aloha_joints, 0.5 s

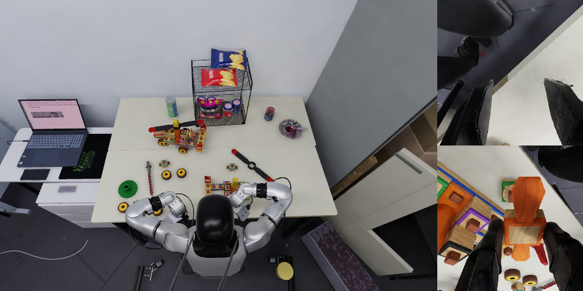R joints -84 -56 72 -35 -30 -49 64, 178 -47 101, 13 20 -97, -75 66 4, 31. L joints -55 75 -62 -34 46 -71 -60, 139 161 36, 0 0 -100, 70 71 0, 44. Camera -157 8 1169, 53 -2 -85, -1 -100 2
[-0.962, 1.306, -1.084, -0.601, 0.797, -1.231, -1.048, 0.53, -1.461, -0.983, 1.262, -0.607, -0.525, -0.862, 1.110, 0.37]

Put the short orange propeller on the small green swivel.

[-0.962, 1.306, -1.084, -0.601, 0.797, -1.231, -1.048, 0.55, -1.396, -0.824, 1.314, -0.456, -0.697, -0.834, 1.086, 0.00]
